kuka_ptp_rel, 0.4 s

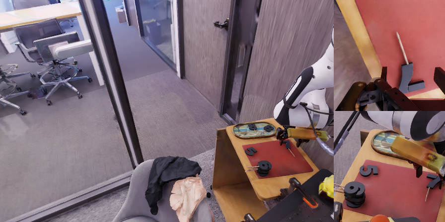R joints -35 41 -4 -128 7 170 -3, 388 -328 28, 0 -1 -100, 67 74 -1, 71. Camera 64 439 839, 71 -31 -64, -47 -88 -10

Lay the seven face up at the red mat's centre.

PTP_REL {A1 0.24, A2 -0.02, A3 -0.11, A4 -0.01, A5 0.41, A6 -0.02, A7 -0.26}
GRIP(70.3)
